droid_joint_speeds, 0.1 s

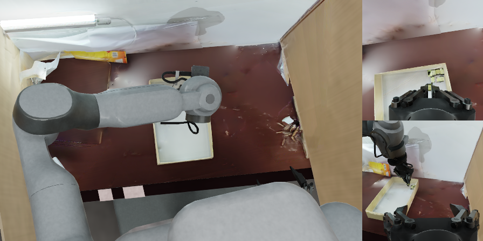R joints 9 -70 -146 140 6 29 10, 125 -219 222, 85 13 -51, 14 -99 -2, 89. L joints -14 -83 85 -89 -139 9 -67, 416 -86 58, 32 -2 -95, -27 -96 -7, 8. Camera 123 16 1340, 16 -4 -99, -23 -97 0

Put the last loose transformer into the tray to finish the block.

[0.00, 0.00, 0.00, 0.00, 0.00, 0.00, 0.00, 0.00, 0.09, -0.01, 0.01, 0.08, 0.02, -0.10, 0.00, 0.96]
